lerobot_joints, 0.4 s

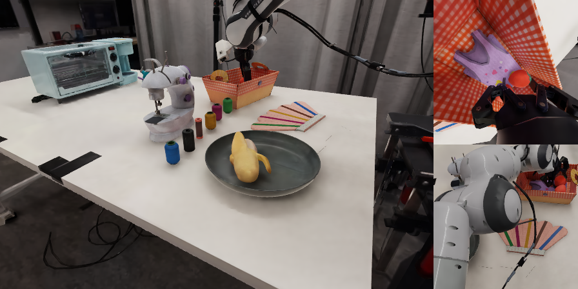R joints -17 72 -23 -56 4 134 129, 681 -454 52, -1 -34 -94, 44 -85 31, 66. Camera 390 518 320, 36 -80 -49, -92 -39 -3
{"j1.pos": -16.9, "j2.pos": 71.5, "j3.pos": -22.6, "j4.pos": -55.8, "j5.pos": 4.1, "j6.pos": 133.5, "j7.pos": 128.8, "grip.pos": 75}

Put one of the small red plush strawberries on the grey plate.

{"j1.pos": -17.8, "j2.pos": 72.8, "j3.pos": -22.1, "j4.pos": -54.3, "j5.pos": 4.6, "j6.pos": 135.2, "j7.pos": 128.3, "grip.pos": 75}
